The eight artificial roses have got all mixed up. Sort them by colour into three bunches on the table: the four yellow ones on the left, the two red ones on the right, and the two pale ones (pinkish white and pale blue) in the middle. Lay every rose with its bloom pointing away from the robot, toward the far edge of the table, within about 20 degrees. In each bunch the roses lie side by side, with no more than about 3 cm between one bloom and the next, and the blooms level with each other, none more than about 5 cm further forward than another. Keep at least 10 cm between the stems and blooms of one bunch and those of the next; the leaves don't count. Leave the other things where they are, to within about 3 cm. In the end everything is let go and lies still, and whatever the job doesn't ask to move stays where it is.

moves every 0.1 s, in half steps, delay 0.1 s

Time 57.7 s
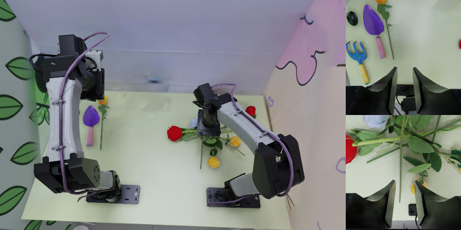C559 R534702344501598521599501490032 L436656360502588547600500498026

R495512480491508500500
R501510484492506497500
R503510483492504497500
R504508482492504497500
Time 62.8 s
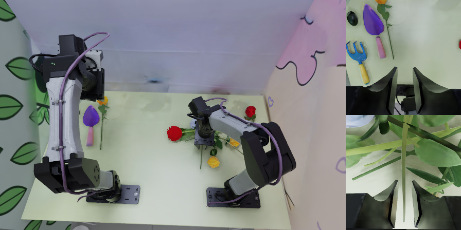C559 R533719340503599515599499486022 L436656360502588547600500498026

R498498505
R500498504
R500498504
R500498504
R500498504
R500498504
R500498504
R500498504
R500498504
R500498504
R500498504
R500498504
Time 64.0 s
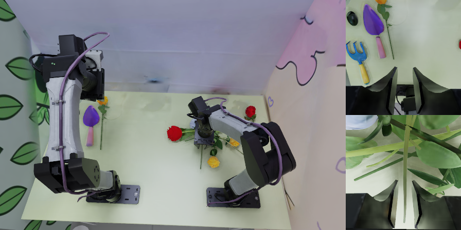C559 R532719341502599515599500487022 L436656360502588547600500498026

hold
R499498503501500502478
R499498503501500502478
R499498503501502502491
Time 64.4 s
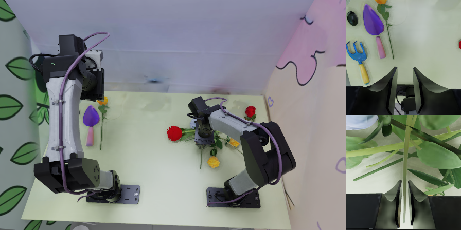C559 R533719341502599515599500487006 L436656360502588547600500498026

R499496503
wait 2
R499486503
R499474503
R499442503
R500414500
